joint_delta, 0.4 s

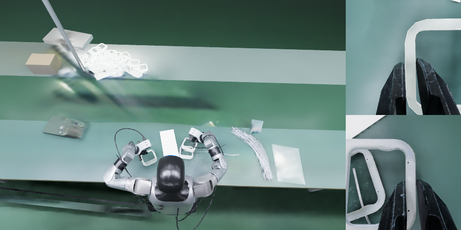R joints -49 -44 30 13 11 42 62, 345 -126 47, 23 52 -82, 91 -41 -1, 9. L joints -23 71 -12 -29 -23 61 -61, 244 173 60, 21 -45 -87, -89 -46 2, 9. Camera -150 6 1191, 51 0 -86, 3 -100 1

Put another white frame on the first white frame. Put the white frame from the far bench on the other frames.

R514486504461504472521491 L404465416500519527494491
